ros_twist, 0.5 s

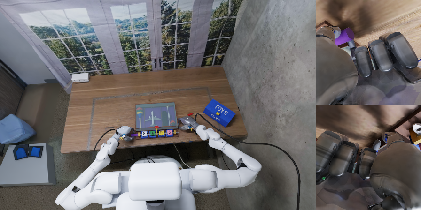R 471 -177 22, -3 37 -93, -100 -6 0, 11, tips -40 -157 238, -38 -173 237, -15 -141 140, 8 -146 132, 23 -149 128. L 389 180 29, 3 -25 -97, 100 10 0, 19, tips -59 147 229, -60 174 230, -27 144 136, -6 144 133, 13 147 129. Camera -112 -8 1353, 51 0 -86, 0 -100 0

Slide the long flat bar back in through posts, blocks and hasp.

right_twist: {linear: {x: 0.002, y: -0.011, z: 0.015}, angular: {x: 0.00, y: 0.00, z: 0.00}}
right_gripper: {position: 0.010}
right_thumb: {thumb_x: 0.000, thumb_y: 0.000, thumb_z: 0.000}
right_index: {index_x: 0.000, index_y: 0.000, index_z: 0.000}
right_middle: {middle_x: 0.000, middle_y: 0.000, middle_z: 0.000}
right_ring: {ring_x: 0.000, ring_y: 0.000, ring_z: 0.000}
right_little: {little_x: 0.000, little_y: 0.000, little_z: 0.000}
left_twist: {linear: {x: 0.000, y: 0.001, z: -0.001}, angular: {x: 0.00, y: 0.00, z: 0.01}}
left_gripper: {position: 0.034}
left_thumb: {thumb_x: -0.003, thumb_y: -0.006, thumb_z: 0.002}
left_index: {index_x: -0.001, index_y: 0.002, index_z: 0.001}
left_middle: {middle_x: 0.000, middle_y: 0.000, middle_z: 0.000}
left_ring: {ring_x: 0.000, ring_y: 0.000, ring_z: 0.000}
left_little: {little_x: 0.000, little_y: 0.000, little_z: 0.000}
